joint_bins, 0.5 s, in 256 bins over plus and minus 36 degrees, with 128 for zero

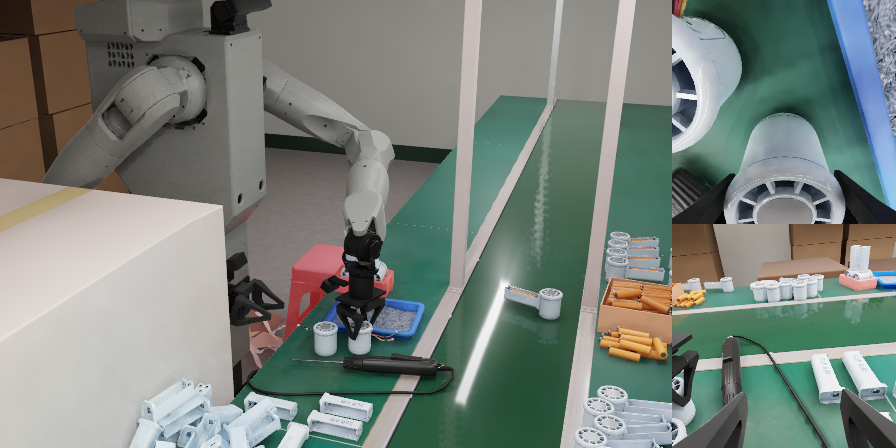R joints 47 -3 -16 128 -16 2 7, 348 -344 167, 99 -6 -9, -6 -100 -5, 55. L joints 62 10 -94 -80 -35 -35 76, 481 -163 55, -1 1 -100, 34 94 0, 55. Camera 966 -1654 883, -32 88 -34, 94 34 0

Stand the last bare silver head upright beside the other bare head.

128 128 128 128 128 128 128 156 123 127 134 130 124 126 132 204
